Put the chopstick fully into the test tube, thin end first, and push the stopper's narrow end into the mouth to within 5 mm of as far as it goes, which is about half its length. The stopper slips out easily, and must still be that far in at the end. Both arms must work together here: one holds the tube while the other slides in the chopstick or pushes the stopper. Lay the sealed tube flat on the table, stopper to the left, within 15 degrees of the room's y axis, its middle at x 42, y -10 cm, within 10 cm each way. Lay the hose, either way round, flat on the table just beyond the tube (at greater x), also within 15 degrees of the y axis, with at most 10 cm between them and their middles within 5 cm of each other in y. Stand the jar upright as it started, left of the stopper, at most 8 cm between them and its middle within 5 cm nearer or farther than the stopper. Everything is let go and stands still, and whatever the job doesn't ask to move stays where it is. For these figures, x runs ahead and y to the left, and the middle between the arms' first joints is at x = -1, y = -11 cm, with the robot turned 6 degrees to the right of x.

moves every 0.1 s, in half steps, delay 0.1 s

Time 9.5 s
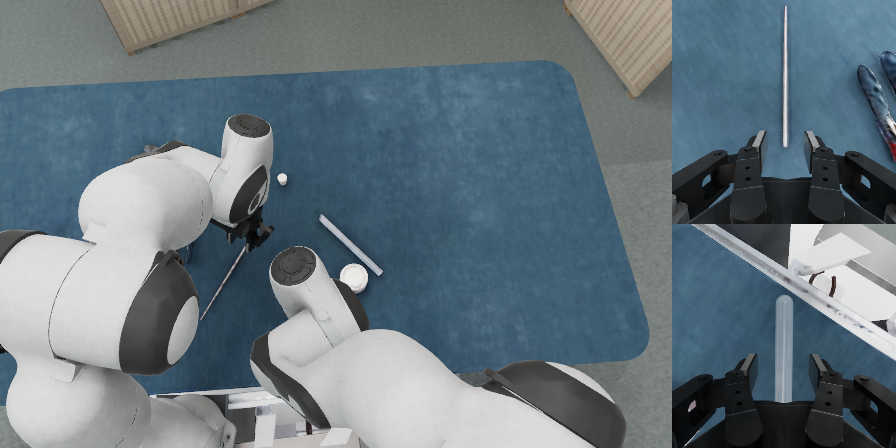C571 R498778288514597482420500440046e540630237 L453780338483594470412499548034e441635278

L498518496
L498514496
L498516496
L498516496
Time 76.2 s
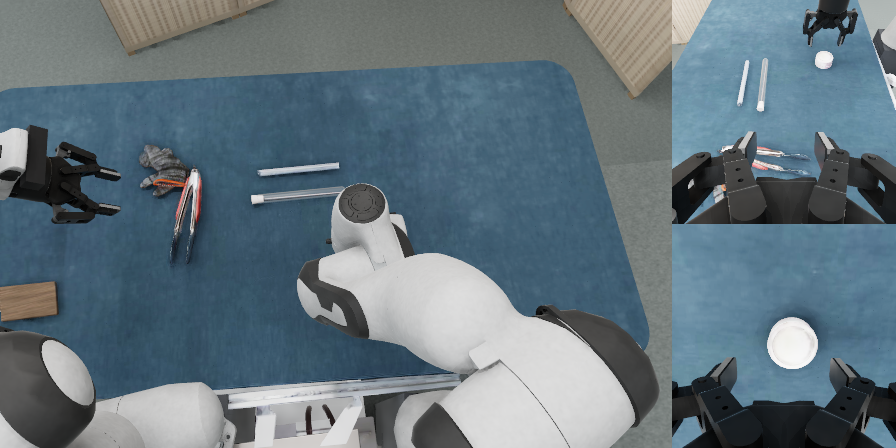C571 R511774325500600499512499401081e544629252 L407723343570571509512501401052e423628245

R512528481
R510524483
R509520485
R509516487
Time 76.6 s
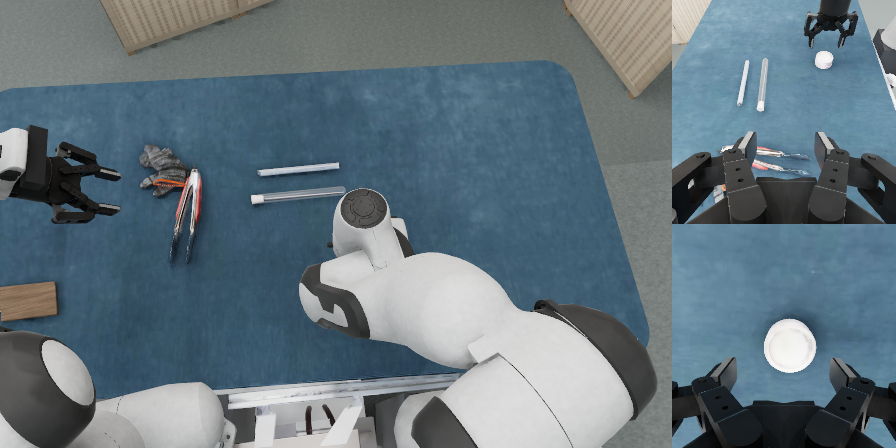C571 R511776324499600500512500401081e544629253 L407723343570571509512501401052e423628245

R511514487
R511514487
R511514487
R511514487
R511514487
R511514487
R511512489
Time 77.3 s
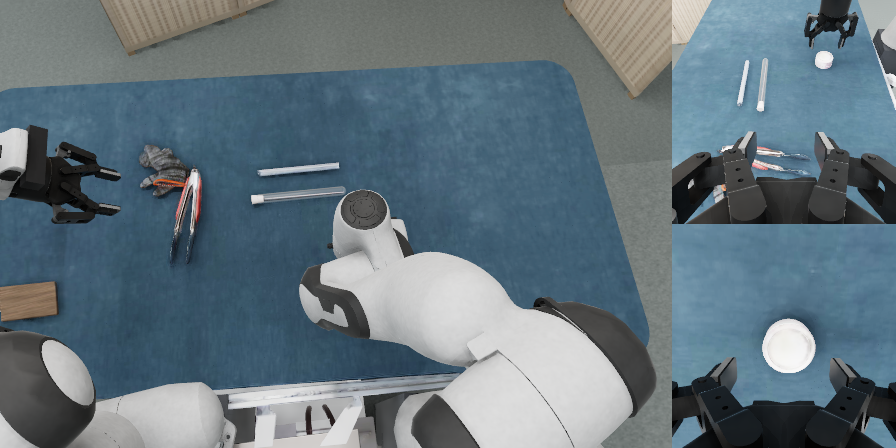C571 R512777323500600500513500401081e544629253 L407723343570571509512501401052e423628245

R509508493
R504504498
hold
hold
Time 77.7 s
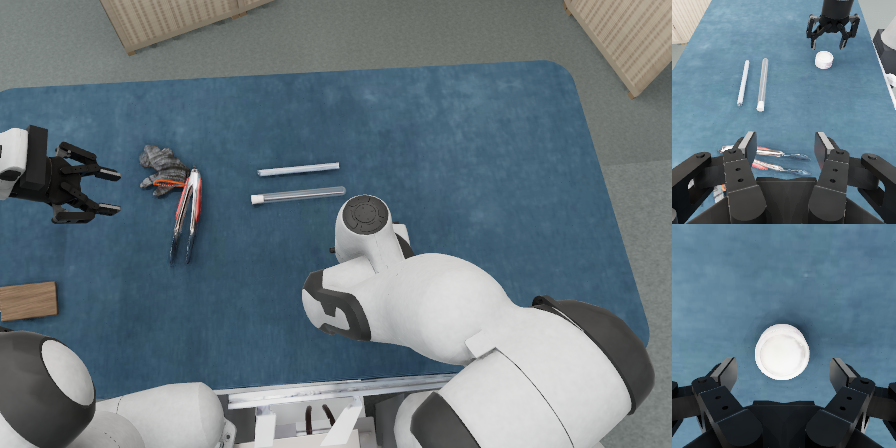C571 R513778322500600499512499401081e544629254 L407723343570571509512501401052e423628245

hold
hold
hold
hold
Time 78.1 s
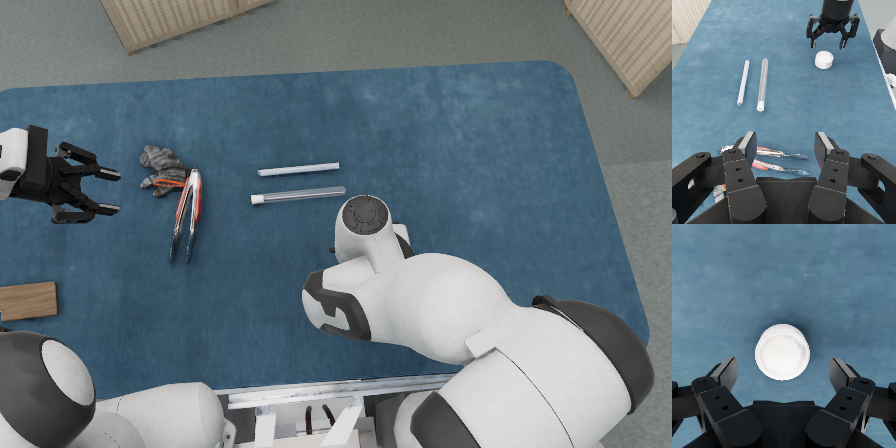C571 R513778322500600499511499401081e544629254 L407723343570571509512501401052e423628245

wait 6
R498516502
R498534502
R498552500
R498564496
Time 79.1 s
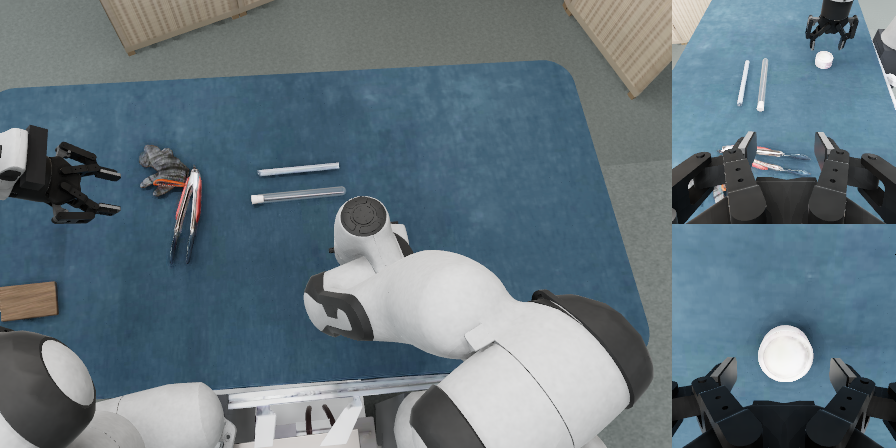C571 R513779323501600501512501401081e544629257 L407723343570571509512501401052e423628245

R497560494
R497552494496502504500
R498538498
R500528502
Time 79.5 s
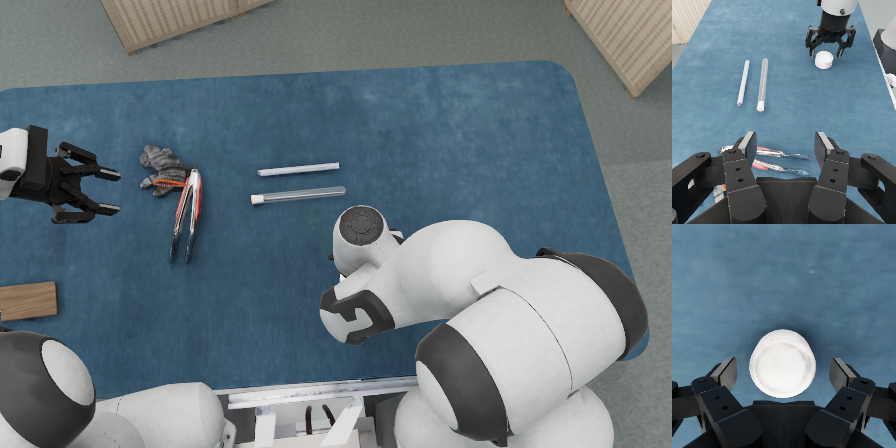C571 R513787322501600501512501401081e546631268 L407723343570571509512501401052e423628245

R502518504
R500510502
R500506502
hold
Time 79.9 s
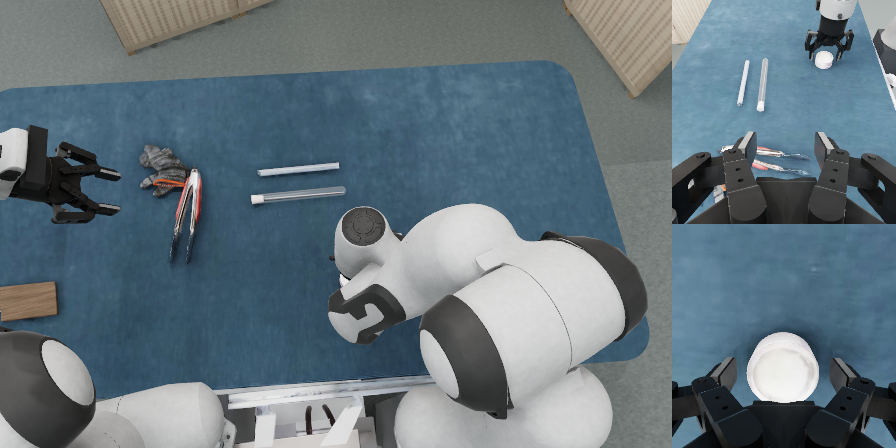C571 R513790322500600500511500401081e548633273 L407723343570571509512501401052e423628245

R500502502500500500460
R502502500500500500460
R502502500500500500460
R502502500500500500460
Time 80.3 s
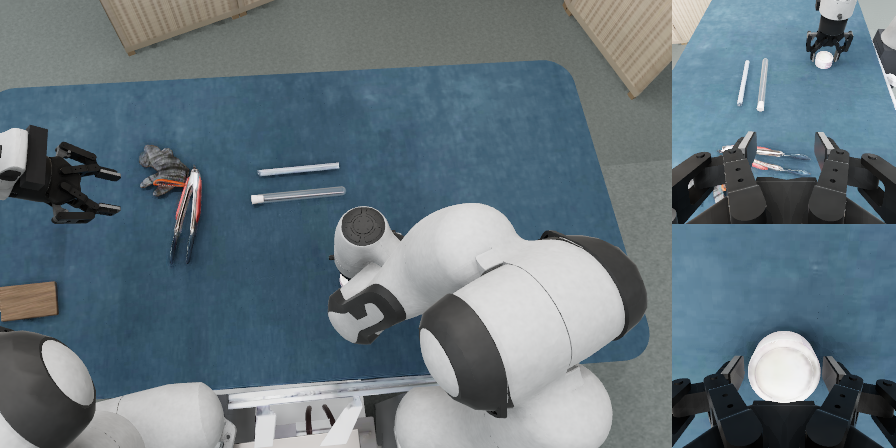C571 R512789322500600500511500401065e548633273 L407723343570571509512501401052e423628245

R502502498498500500460
R504504498498500500460
R504504498498500500460
R504502498498500500460
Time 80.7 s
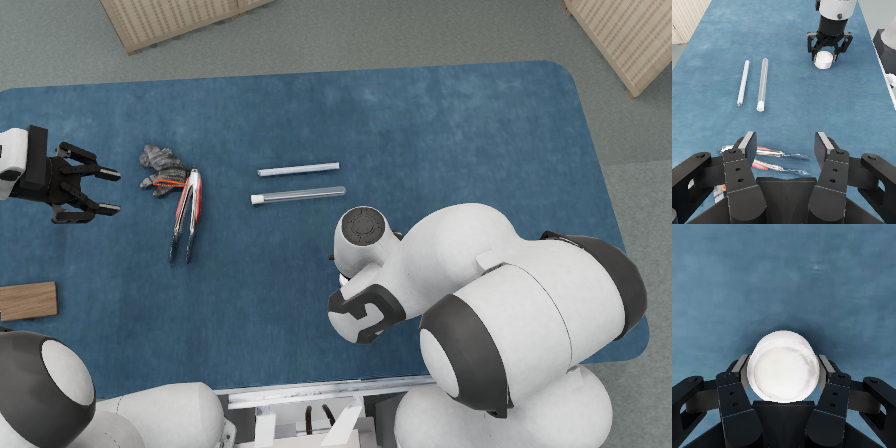C571 R512789322500600500511501401056e548633273 L407723343570571509512501401052e423628245

R504502498
R504504498
R504504498
R504504498
R504480498
R504458498
R494416505
R489380513503496494490
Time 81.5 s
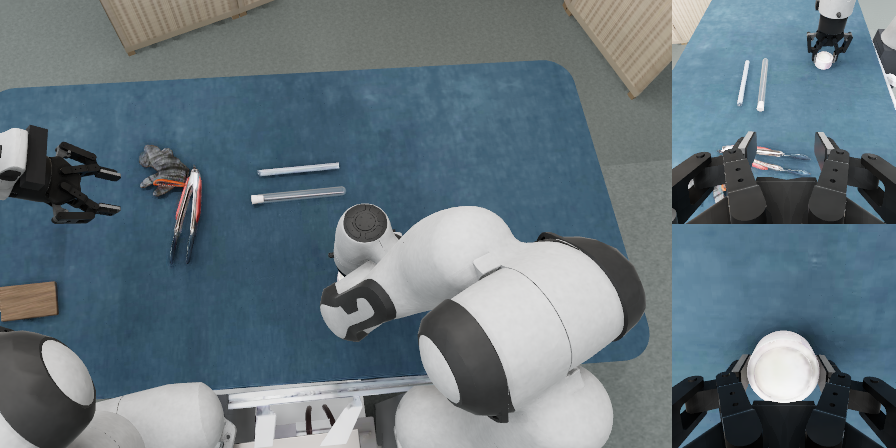C571 R511788322497600498509499400056e547632270 L407723343570571509512501401052e423628245

R469386529505494492490
R451404538507494493490
R434432539503494494490
R448462524
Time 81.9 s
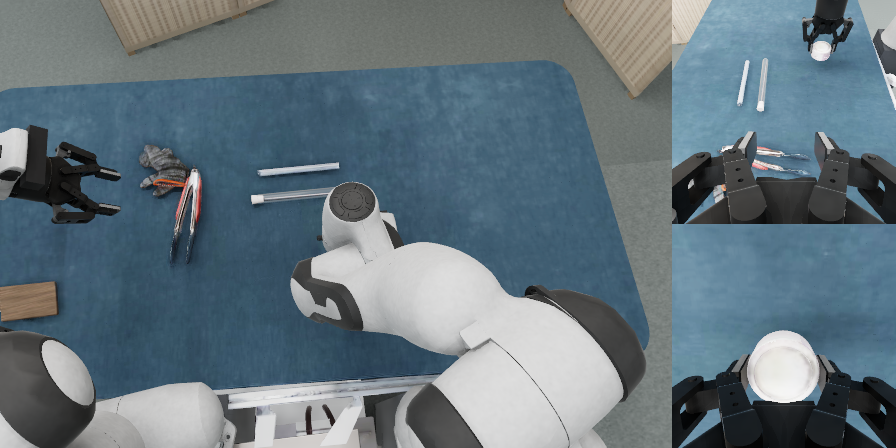C571 R505774328499600501511501401056e543629256 L407723343570571509512501401052e423628245

R445482527
R439496533
R426502540
R437506533494502499490
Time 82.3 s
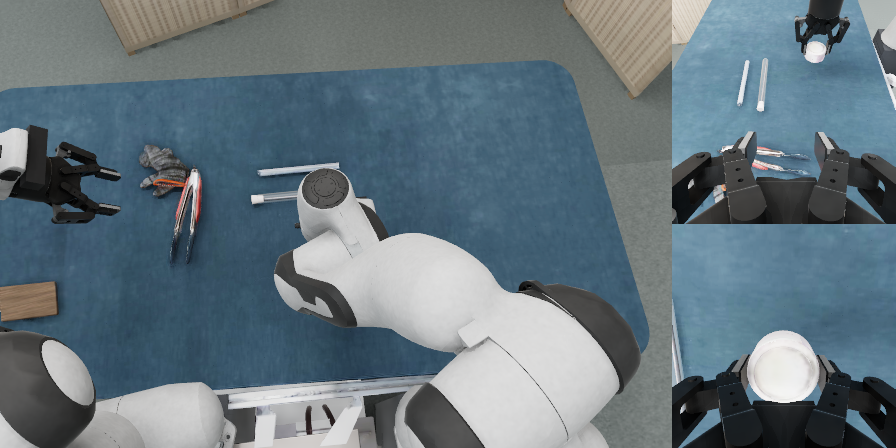C571 R496770333500600503512503401056e543630258 L407723343570571509512501401052e423628245

R433506536492502501490
R430506540492502499490
R422504545492500499490
R435502537492500497490
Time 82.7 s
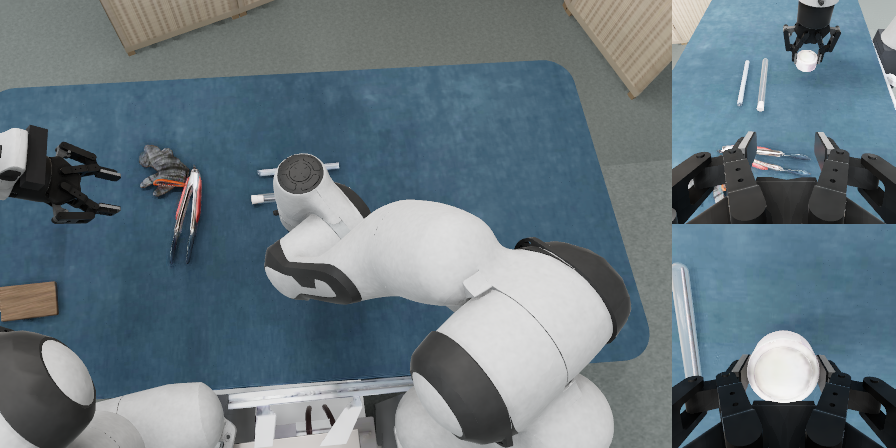C571 R487770339499600503512503401056e544632270 L407723343570571509512501401052e423628245

R431504536492500497490
R428504540494500497490
R422504545494500496490
R436504539494500496490
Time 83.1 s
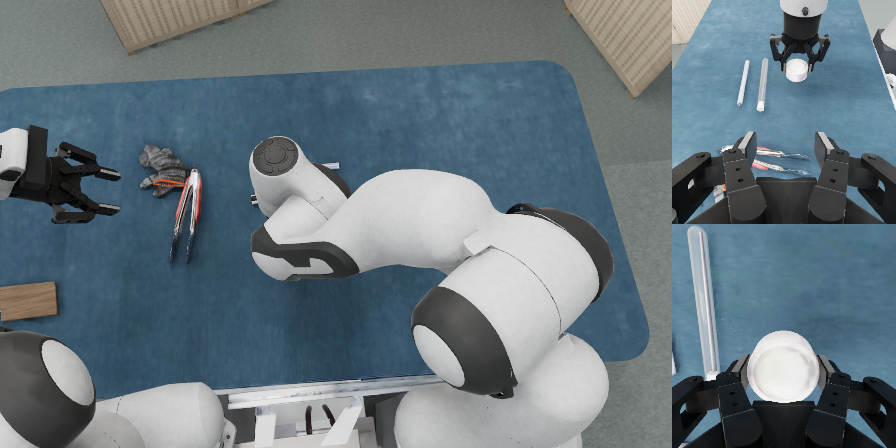C571 R476770345498600502512502401056e545636280 L407723343570571509512501401052e423628245

R432504540494500496490
R430506544496500496490
R421504549497500494490
R436504541497500494490
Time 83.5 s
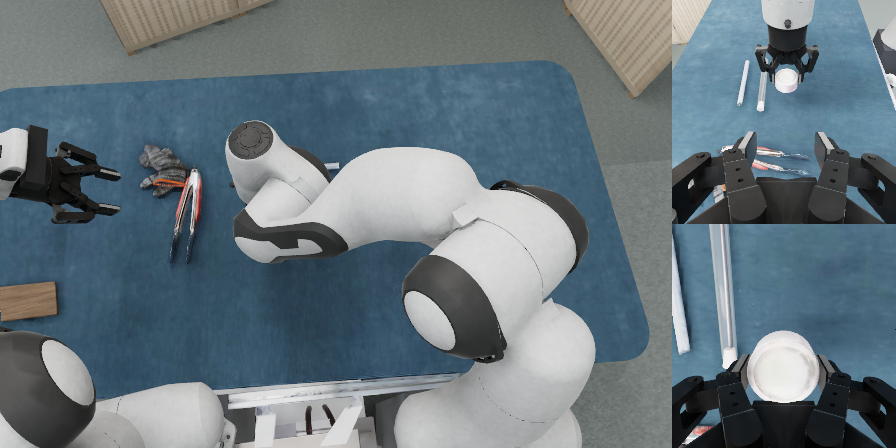C571 R466770351497600501511501401056e543641289 L407723343570571509512501401052e423628245

R432502542497500494490
R430502548499500494490
R421500553499500494490
R434500545499500494490
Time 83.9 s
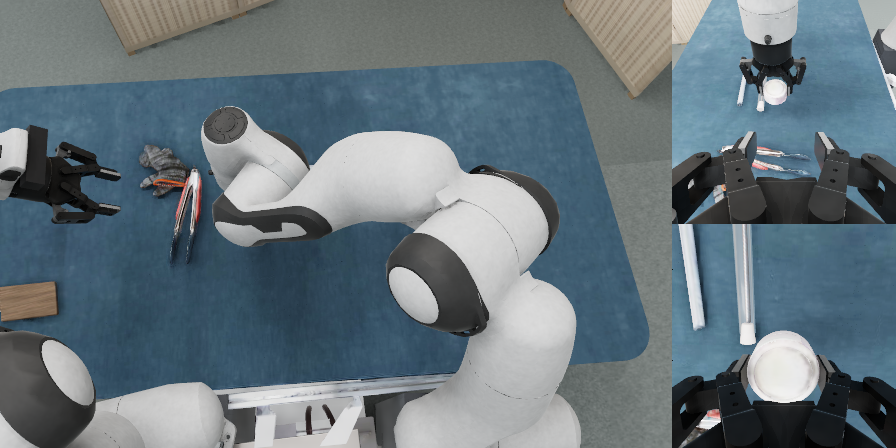C571 R456771357498600500511501401056e539647296 L407723343570571509512501401052e423628245

R434518543499500494490
R436536541499498494490
R436548543499498494490
R451540532499498494490
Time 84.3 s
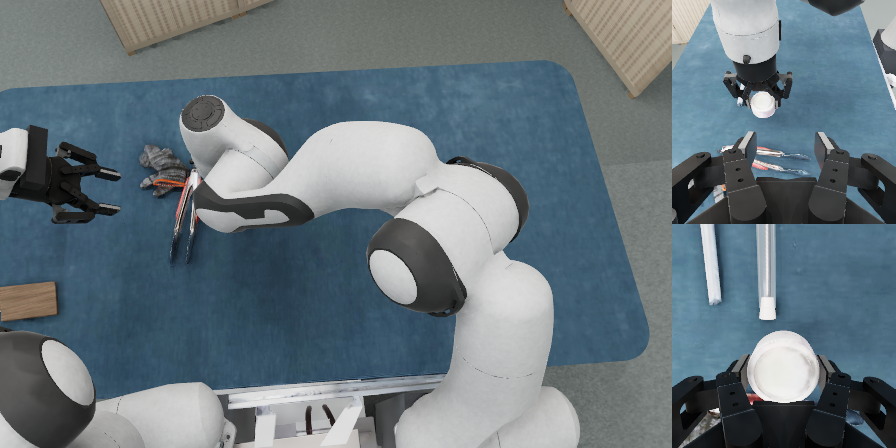C571 R447773362498600500511500401056e534654302 L407723343570571509512501401052e423628245

R466542523
R481540514
R489536511501500494490
R491530509
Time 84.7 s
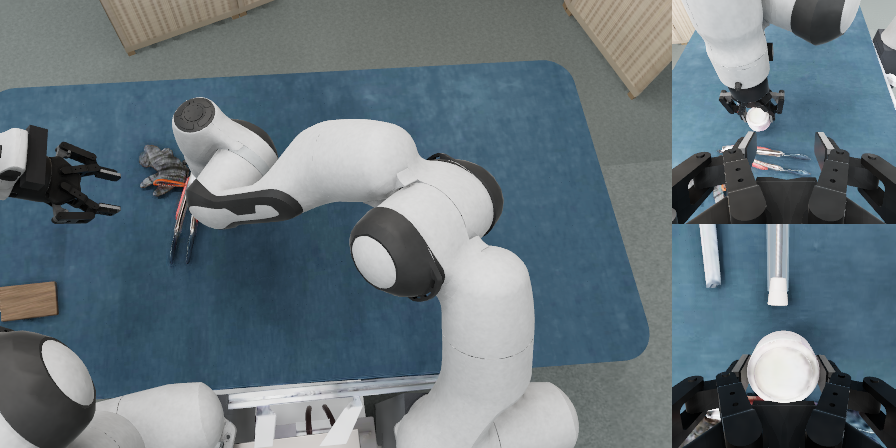C571 R443782365498600499511499401056e530661307 L407723343570571509512501401052e423628245

R491522509e474514500
R489516509e476510496
R487510507
R486506505
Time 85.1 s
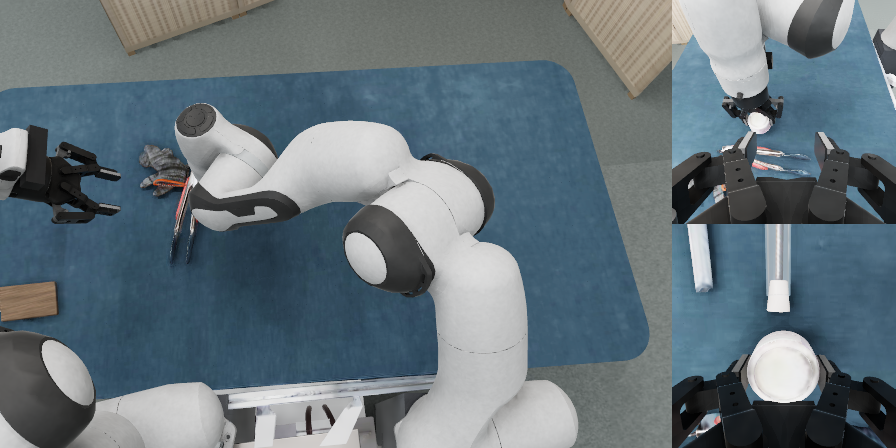C571 R443787365500600498511498401056e528664309 L407723343570571509512501401052e423628245

R486500505
R487502507
R487504507
R487502507
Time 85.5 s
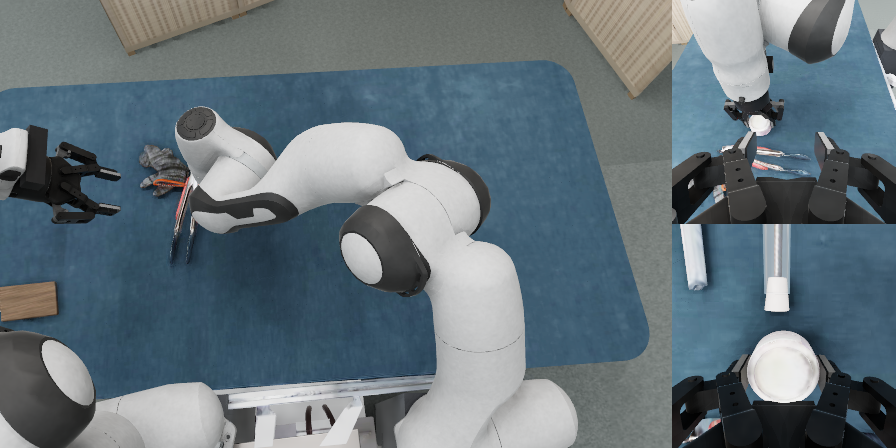C571 R443789365500600498511498401056e527665309 L407723343570571509512501401052e423628245

R489502507
R489502507
R489502507
R489502507
R489502507
R490502505
R492502503
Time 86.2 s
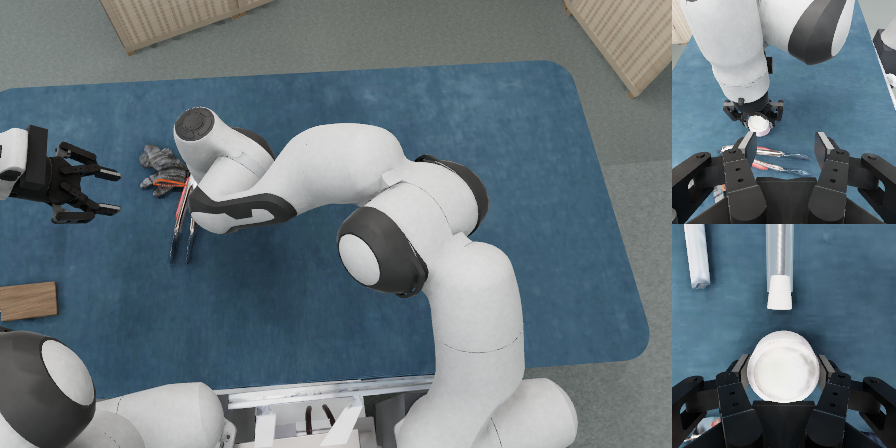C571 R443789366500600499511499401056e527665309 L407723343570571509512501401052e423628245

R494502501
R494502501
R496502502
R496502502
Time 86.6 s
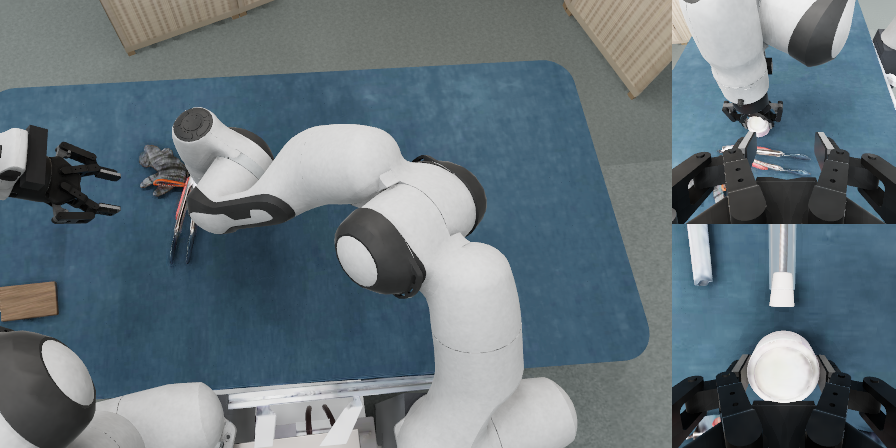C571 R442789366500600499511499401056e526665309 L407723343570571509512501401052e423628245

hold
R496502500500500500529
R498502500500500500529
R498502500500500500529
R498498500500500500522
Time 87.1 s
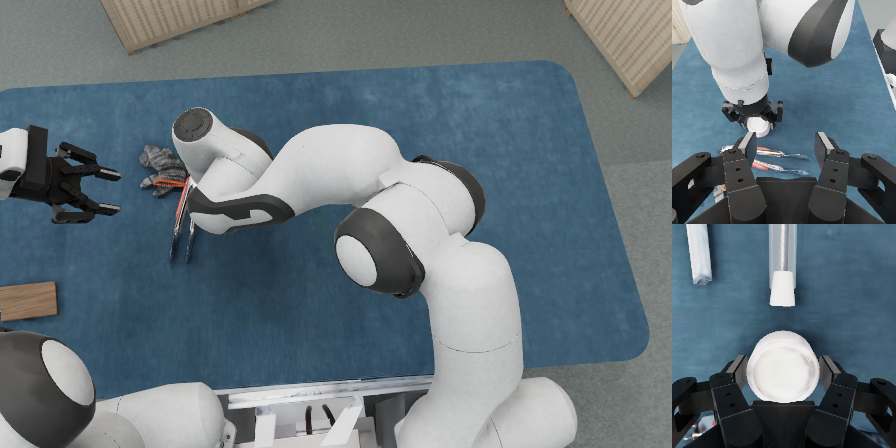C571 R442790366500600499511499401067e526666309 L407723343570571509512501401052e423628245

R498492502502500500513
R498488502502498498505
R498486502
R500488502
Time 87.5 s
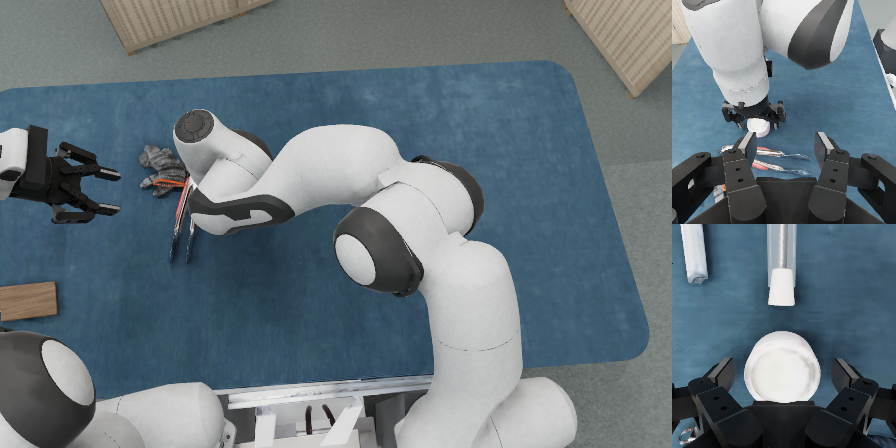C571 R442791366500600499511499401084e526667309 L407723343570571509512501401052e423628245

R502488502
R502488502
R502488502
R502488502
R502488502
R502466502
R504444500
R512404499
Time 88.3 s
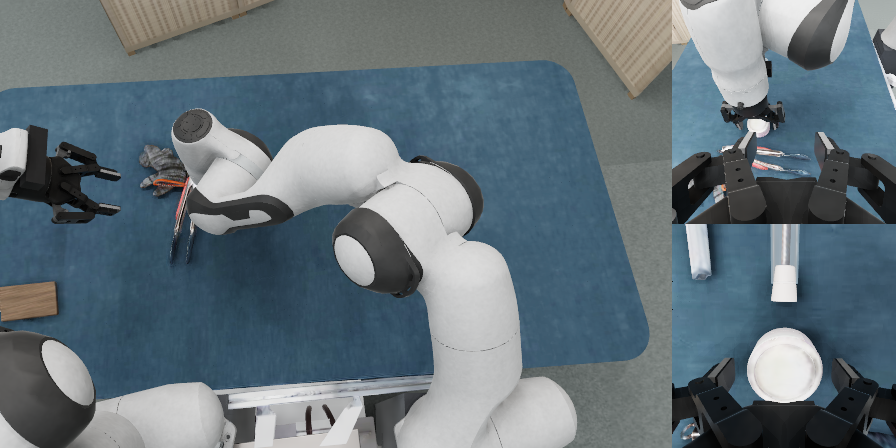C571 R441790366499600500511500401084e525666309 L407723343570571509512501401052e423628245

R525368492
R555350487
R588344483
R586388477
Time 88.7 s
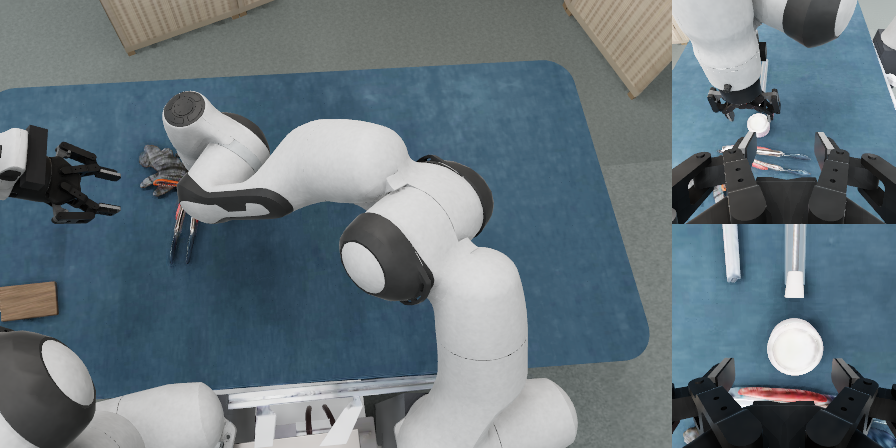C571 R441776369499600502510502401084e528660305 L407723343570571509512501401052e423628245

R609408471494498497500
R620420464494496497500
R614430460494496497500
R608434461494496496500
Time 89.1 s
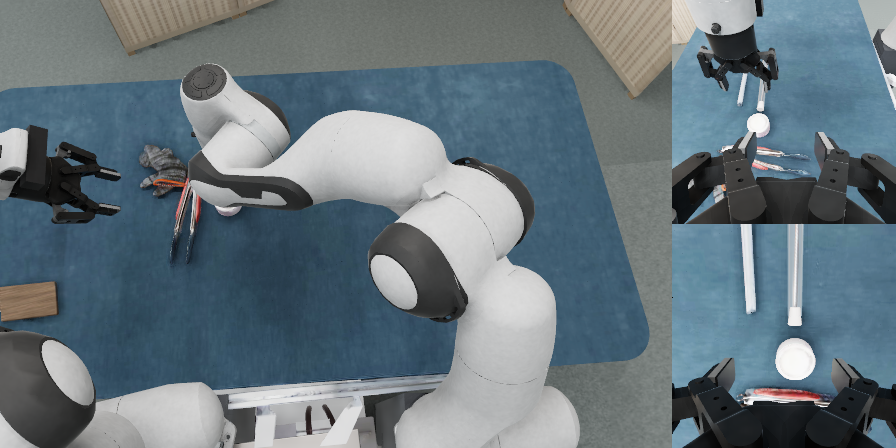C571 R453762371498600502510502400084e536650299 L407723343570571509512501401052e423628245

R578452459496496496500
R552470458494496496500
R532486457494496496500
R522494460494496497500
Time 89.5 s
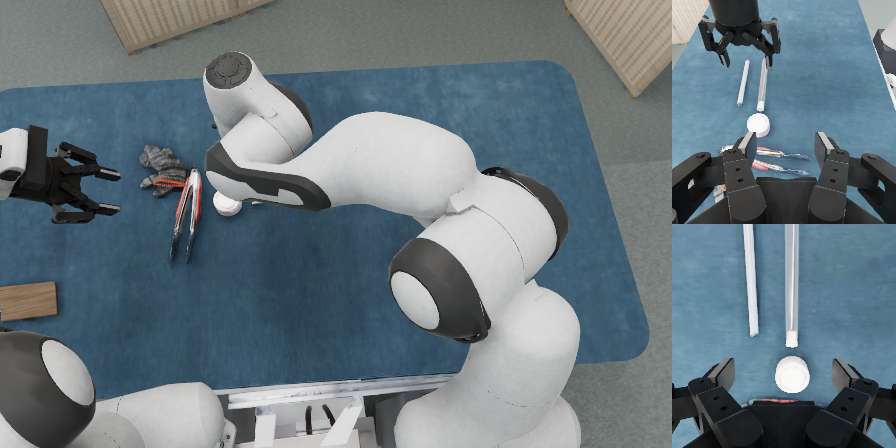C571 R462755371499600503509503400084e540644293 L407723343570571509512501401052e423628245

R519496464494496497500
R519496467494496497500
R519494469494496497500
R519492471494496497500
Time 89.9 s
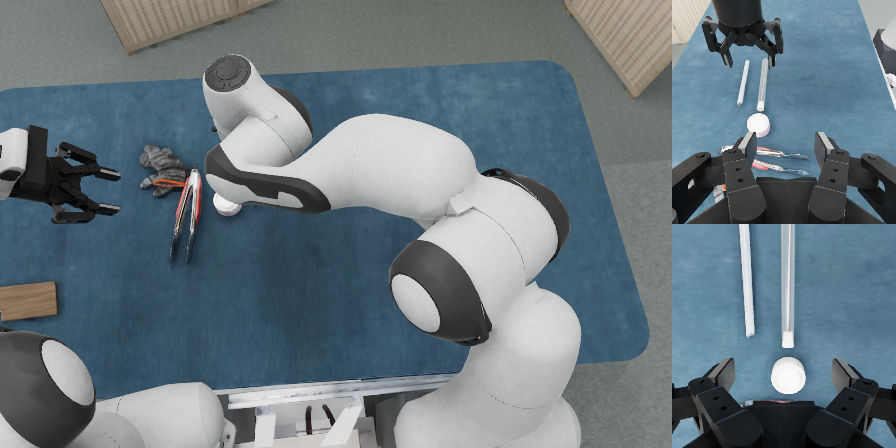C571 R462755370500600502510502401084e540644293 L407723343570571509512501401052e423628245

R519492471494496499500
R519492471494496499500
R519492471494496497500
R519492471496496498500
R519492471496496498500
R519492471496496498500
R521492472496496498500
R521492472496496498500
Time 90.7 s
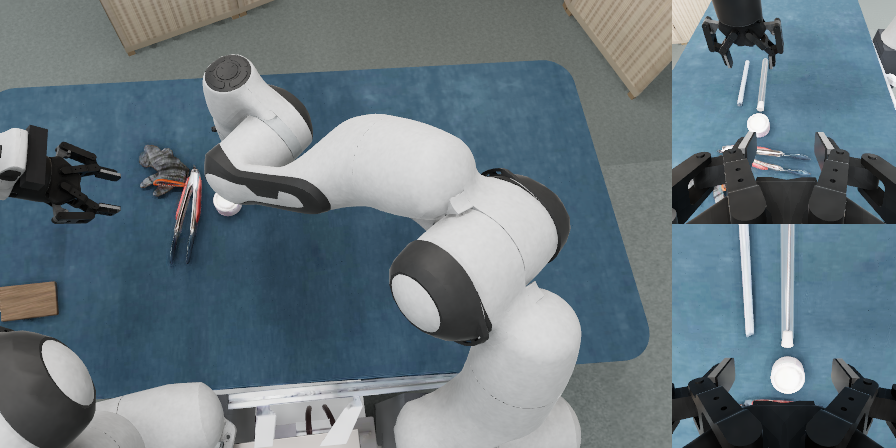C571 R462755369499600502510502401084e540643292 L407723343570571509512501401052e423628245

R518492475
R516492479
R516494481
R514496481
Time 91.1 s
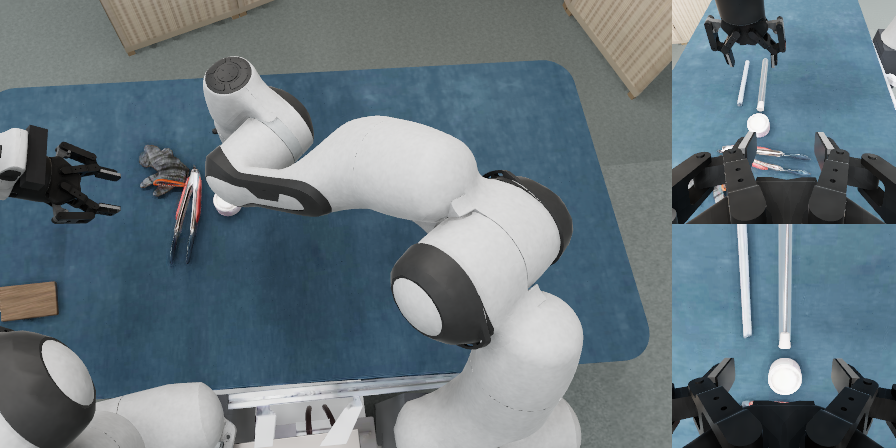C571 R463755368500600502511502401084e541643291 L407723343570571509512501401052e423628245

R514496481
R514496481
R514494481
R514494481
R513494483
R511494485
R509496487
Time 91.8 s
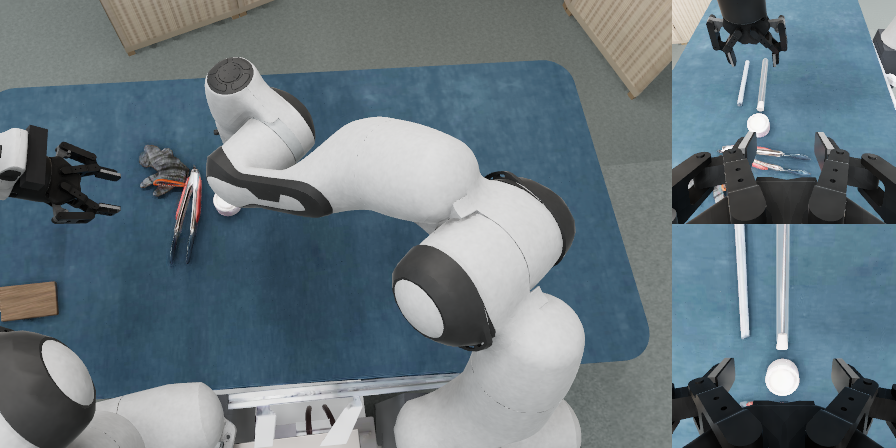C571 R463755368500600501511501401084e541642291 L407723343570571509512501401052e423628245

R509496489
R509496489
R509496489
R509496489
R509496489
R507496491
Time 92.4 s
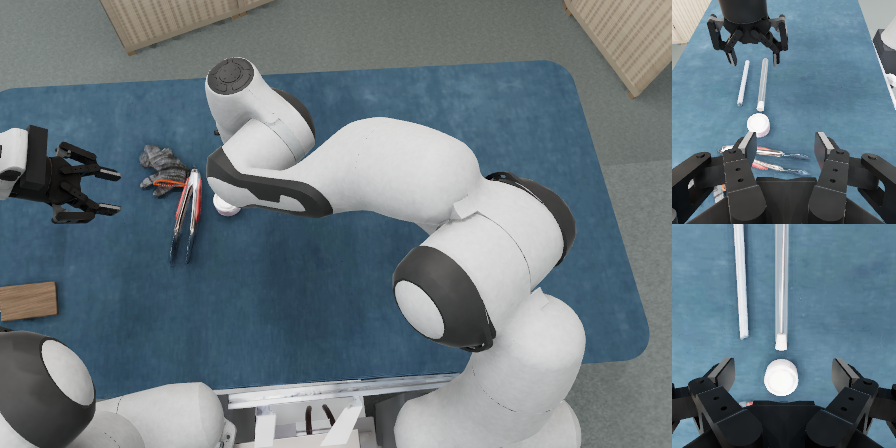C571 R463755367500600501511501401084e541642291 L407723343570571509512501401052e423628245

R505498492
R502498496
hold
hold
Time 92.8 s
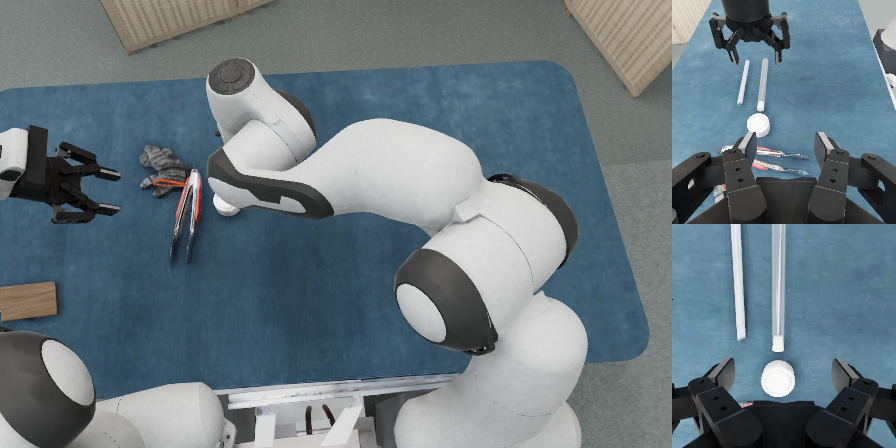C571 R464754366500600500512500401084e541642290 L407723343570571509512501401052e423628245

hold
hold
hold
hold
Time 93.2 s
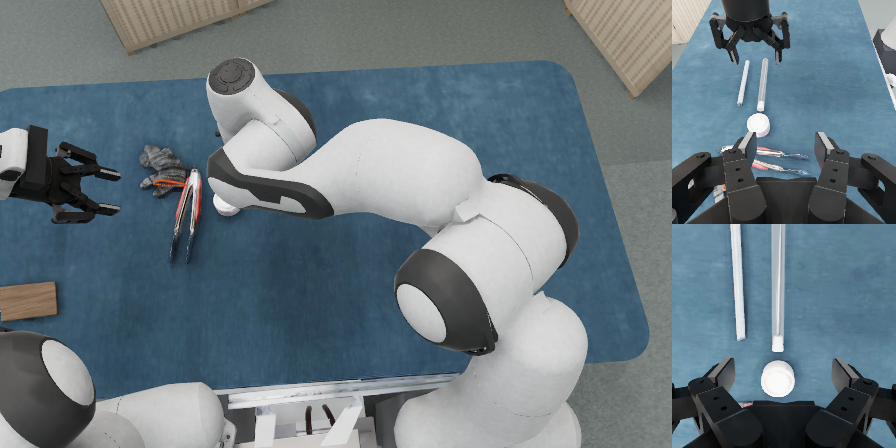C571 R464754366500600500512500401084e542642290 L407723343570571509512501401052e423628245

done
